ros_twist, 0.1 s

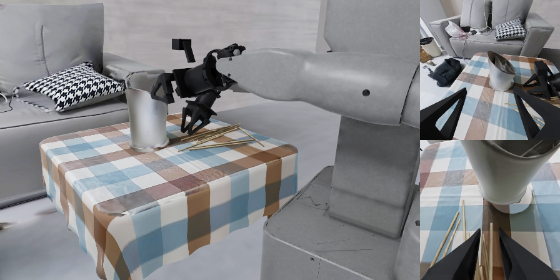R 532 103 33, 9 66 -74, 97 -23 -8, 34. L 450 259 188, 93 3 -37, 2 -100 -3, 89. Camera -115 792 329, 59 -74 -33, -78 -63 0

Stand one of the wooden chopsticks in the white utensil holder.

right_twist: {linear: {x: 0.015, y: 0.001, z: -0.012}, angular: {x: -0.02, y: 0.04, z: -0.09}}
right_gripper: {position: 0.019}
left_twist: {linear: {x: 0.000, y: 0.000, z: 0.000}, angular: {x: 0.00, y: 0.00, z: 0.00}}
left_gripper: {position: 0.089}
